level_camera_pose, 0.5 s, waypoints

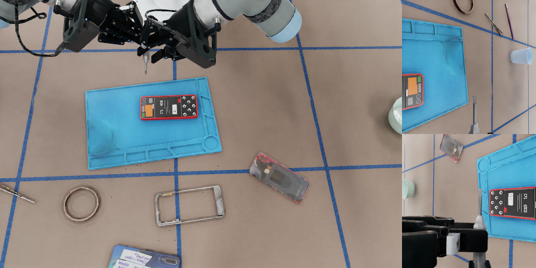R -103 602 509, 70 71 4, -71 70 -4, 14. L -90 605 470, -70 71 -3, -71 -70 -4, 38. Camera 805, 5 91 41, 100 -5 0
R474650377570571504429570496014 L477651368430571497429430496038

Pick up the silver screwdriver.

R474650377570571504429570496000 L477651367430571497429430496000
